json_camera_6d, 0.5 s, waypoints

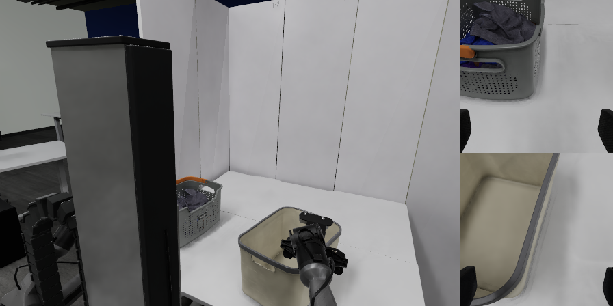R 233 290 748, 32 49 81, 88 16 -44, 100. L -319 232 947, 46 23 86, 85 15 -50, 100. Camera 758, 0 -96 -29
{"right": {"position": [0.233, 0.290, 0.748], "rotation": [0.345, -0.855, 0.386, 0.883, 0.157, -0.443], "gripper": 0.100}, "left": {"position": [-0.319, 0.232, 0.947], "rotation": [0.247, -0.960, 0.129, 0.855, 0.153, -0.496], "gripper": 0.100}}

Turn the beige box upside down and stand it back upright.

{"right": {"position": [0.239, 0.268, 0.787], "rotation": [0.351, -0.864, 0.362, 0.869, 0.156, -0.470], "gripper": 0.100}, "left": {"position": [-0.319, 0.232, 0.947], "rotation": [0.247, -0.960, 0.129, 0.855, 0.153, -0.496], "gripper": 0.100}}
